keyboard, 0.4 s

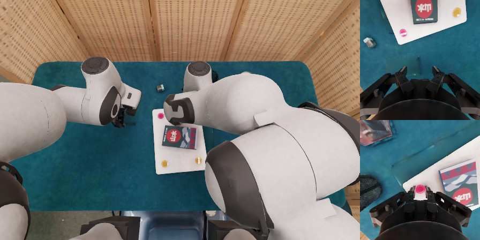R 57 837 370, -1 100 -2, -44 -2 -90, 27. L -216 755 323, 0 100 0, -22 -1 -98, 74. Camera 860, 0 93 37, 100 0 0

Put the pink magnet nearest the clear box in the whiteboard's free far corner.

R> x27
